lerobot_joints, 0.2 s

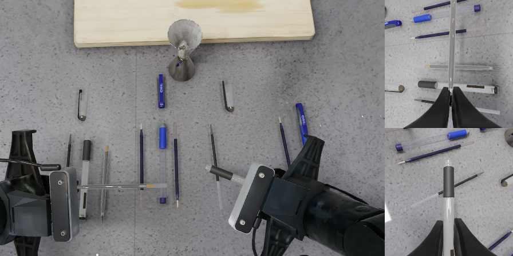R joints 24 74 -49 18 37 -59, 279 -117 73, 41 39 -83, 89 -37 27, 10. L joints -17 75 -48 -34 40 99, 280 126 72, 36 -47 -80, -92 -2 -40, 1. Camera 154 5 718, 30 -6 -95, -2 -100 6
{"right_j1.pos": 24.2, "right_j2.pos": 74.3, "right_j3.pos": -49.5, "right_j4.pos": 18.4, "right_j5.pos": 36.9, "right_j6.pos": -58.8, "right_grip.pos": 10, "left_j1.pos": -17.4, "left_j2.pos": 75.5, "left_j3.pos": -48.1, "left_j4.pos": -34.2, "left_j5.pos": 40.5, "left_j6.pos": 98.6, "left_grip.pos": 1}

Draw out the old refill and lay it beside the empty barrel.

{"right_j1.pos": 29.2, "right_j2.pos": 76.4, "right_j3.pos": -50.3, "right_j4.pos": 5.0, "right_j5.pos": 33.5, "right_j6.pos": -28.7, "right_grip.pos": 0, "left_j1.pos": -16.9, "left_j2.pos": 76.4, "left_j3.pos": -47.4, "left_j4.pos": -35.4, "left_j5.pos": 42.8, "left_j6.pos": 99.7, "left_grip.pos": 0}
